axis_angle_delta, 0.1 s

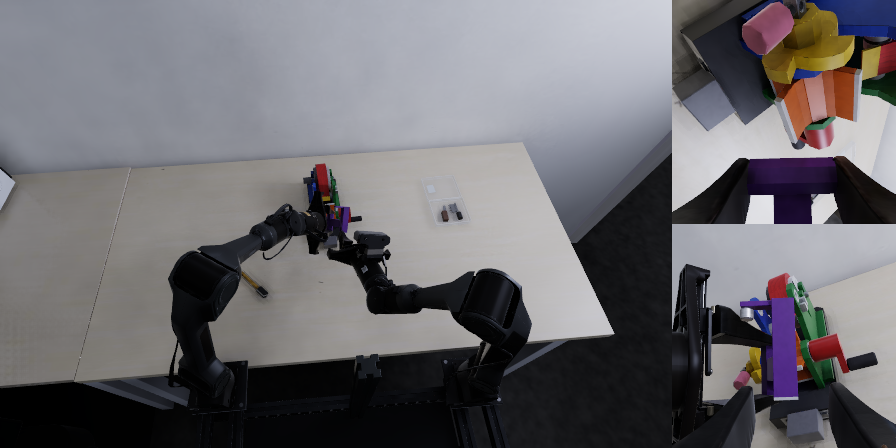R 325 -19 167, 91 30 -30, 17 -91 -38, 40. L 399 37 124, 51 -44 -74, 78 -12 61, 47. Camera -173 20 1005, 54 0 -84, -2 -100 -1

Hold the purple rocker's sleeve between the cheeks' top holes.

right position: 0.2 0.3 -0.1; rotation: 0.58 -0.73 0.36 0.4; gripper: 4.0
left position: 0.0 0.0 0.0; gripper: 0.2
